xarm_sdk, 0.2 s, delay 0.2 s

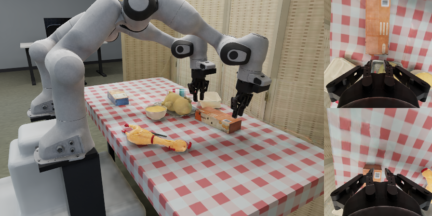R 648 -481 108, -6 13 -99, -98 -19 4, 36. L 644 -212 103, 0 -8 -100, -99 -12 1, 36. Camera -124 -1156 501, 47 81 -35, 87 -50 -1
right.set_servo_cartesian([647.6, -481.0, 107.7, 178.0, 8.1, -79.6])
right.set_gripper_position(360)
left.set_servo_cartesian([643.9, -212.0, 102.9, 179.4, -4.6, -83.2])
left.set_gripper_position(360)

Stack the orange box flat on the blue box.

right.set_servo_cartesian([674.5, -482.9, 103.6, 179.8, 5.0, -83.1])
right.set_gripper_position(359)
left.set_servo_cartesian([643.9, -212.0, 102.9, 179.5, -4.7, -83.1])
left.set_gripper_position(364)
